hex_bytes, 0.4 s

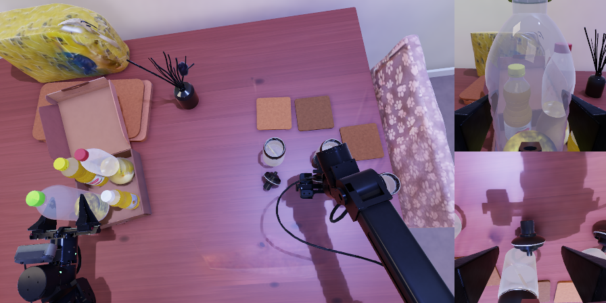R 162 772 106, -3 98 18, -100 -3 1, 76. L -467 655 64, -9 1 100, 100 -2 9, 75. Camera 851, -12 96 25, 99 12 0

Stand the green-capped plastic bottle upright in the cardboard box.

7C07F885C8097F27BE21C6557FE7F87F981080B9D5
